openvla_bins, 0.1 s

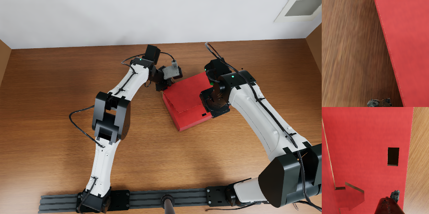R 184 4 710, -3 27 96, 39 89 -24, 0. L 56 -108 859, 66 21 72, 15 90 -40, 0. Camera 797, -1 -37 -93

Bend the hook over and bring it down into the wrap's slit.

128 127 129 128 128 128 0 128 128 128 128 128 128 0
